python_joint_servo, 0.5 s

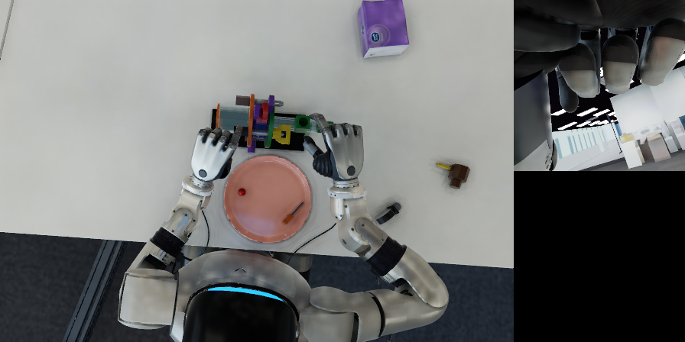R joints -16 -65 46 -37 -6 34 -38, 308 -86 194, 54 61 -58, -75 4 -67, 35, tips -14 -73 126, -14 -121 125, -1 -82 78, 13 -84 74, 29 -88 66. L joints 8 18 -27 -8 73 11 39, 299 47 127, 71 -63 -32, 38 -5 92, 17, tips 22 76 131, 19 105 130, 20 80 83, 32 82 74, 44 86 63. Camera 132 -11 899, 12 2 -99, 13 -99 0
right.servo_j([-0.273, -1.137, 0.797, -0.652, -0.101, 0.588, -0.659])
right.gripper.move(0.035)
right.move_thumb(-0.014, -0.073, 0.126)
right.move_index(-0.014, -0.121, 0.125)
right.move_middle(-0.001, -0.082, 0.078)
right.move_ring(0.013, -0.084, 0.074)
right.move_little(0.029, -0.088, 0.066)
left.servo_j([0.137, 0.320, -0.473, -0.131, 1.273, 0.186, 0.677])
left.gripper.move(0.017)
left.move_thumb(0.022, 0.076, 0.131)
left.move_index(0.019, 0.105, 0.130)
left.move_middle(0.020, 0.080, 0.083)
left.move_ring(0.032, 0.082, 0.074)
left.move_little(0.044, 0.086, 0.063)

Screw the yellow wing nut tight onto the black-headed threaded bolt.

right.servo_j([-0.220, -0.911, 1.075, -0.587, -0.480, 0.906, -0.876])
right.gripper.move(0.031)
right.move_thumb(-0.013, -0.074, 0.125)
right.move_index(-0.014, -0.120, 0.124)
right.move_ring(0.013, -0.084, 0.073)
left.servo_j([0.173, 0.320, -0.479, -0.319, 1.254, 0.262, 0.349])
left.gripper.move(0.000)
left.move_middle(0.020, 0.080, 0.082)
